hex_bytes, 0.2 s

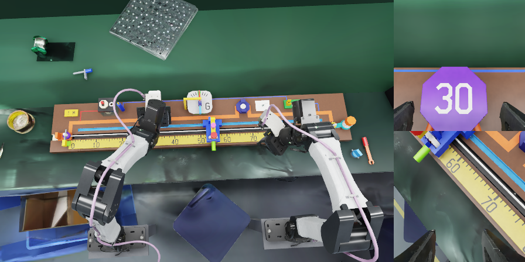R 223 924 230, -51 85 13, 61 25 76, 38. L -159 1014 372, -4 72 69, 100 2 4, 68. Camera 1084, 0 96 27, 100 0 0

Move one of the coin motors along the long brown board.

80080080080080080092B83C80C7C27F881F7F63C9
